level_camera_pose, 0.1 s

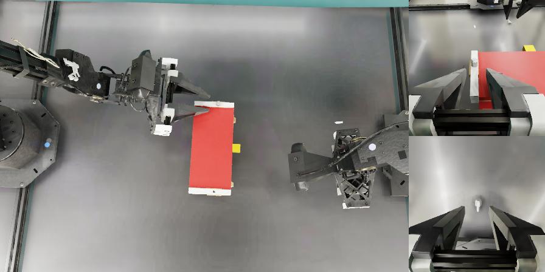R 296 773 114, 23 97 0, -3 1 100, 30. L -14 701 251, 97 23 -6, -6 0 -100, 24. Camera 812, -1 97 25, 100 1 0
R574693278523597500497501600030 L497675313597523494494500400024

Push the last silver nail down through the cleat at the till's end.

R576695279526597502495500600029 L497675313597523494494500400025
